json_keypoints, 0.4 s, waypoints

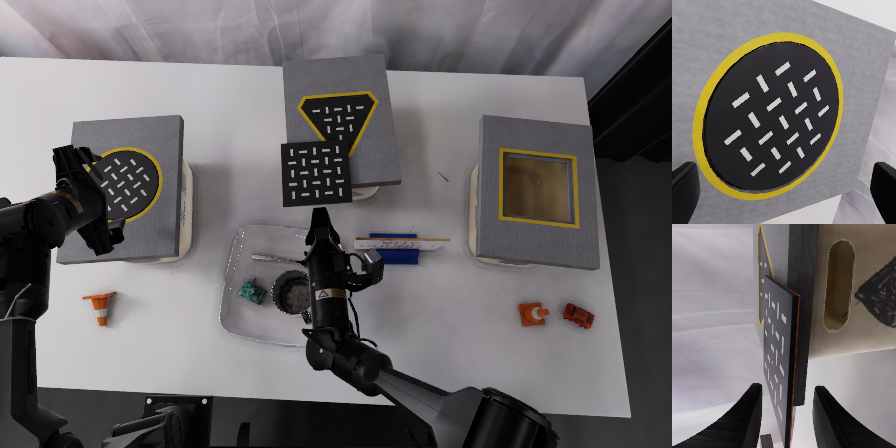R 358 41 172, 96 14 -22, -22 -3 -97, 30. L 375 394 228, 52 14 -84, 81 24 54, 100. Camera 148 3 859, 29 2 -96, 4 -100 -1
{"right": {"points": [241.8, 24.2, 198.8, 363.1, 41.5, 196.5, 352.0, 40.2, 147.5]}, "left": {"points": [312.1, 377.5, 328.9, 423.1, 408.5, 260.5, 326.8, 380.2, 195.7]}}

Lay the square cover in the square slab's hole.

{"right": {"points": [238.1, 29.9, 189.8, 359.9, 43.9, 188.4, 349.3, 43.2, 140.0]}, "left": {"points": [312.2, 377.4, 328.8, 423.3, 408.4, 260.5, 327.1, 379.9, 195.6]}}
